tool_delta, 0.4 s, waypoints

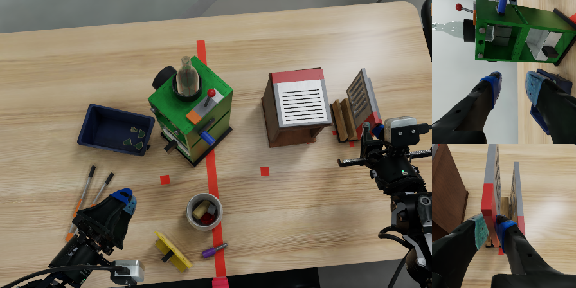R 295 689 227, -9 47 88, 99 -3 12, 6. L -142 624 82, 55 21 81, 3 96 -26, 25. Camera 813, 0 96 26, 100 0 0

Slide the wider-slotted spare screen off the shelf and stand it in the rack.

R490497507502501502494 L500500500500499500499
